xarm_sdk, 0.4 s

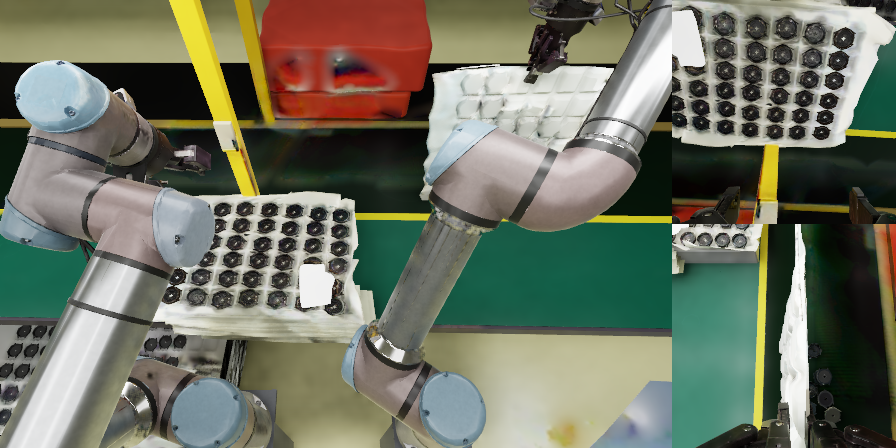R 646 -457 421, -1 17 -98, 100 -4 -2, 13. L 373 272 430, 48 1 -88, -1 100 1, 87. Camera -113 -16 953, 57 0 -82, -2 -100 -1
right.set_servo_cartesian([645.9, -456.9, 420.7, -178.8, -9.9, 87.6])
right.set_gripper_position(127)
left.set_servo_cartesian([372.8, 271.7, 430.3, 179.7, 28.5, -179.8])
left.set_gripper_position(845)

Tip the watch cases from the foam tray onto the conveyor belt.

right.set_servo_cartesian([542.6, -464.6, 415.2, -192.2, -9.7, 88.0])
right.set_gripper_position(2)
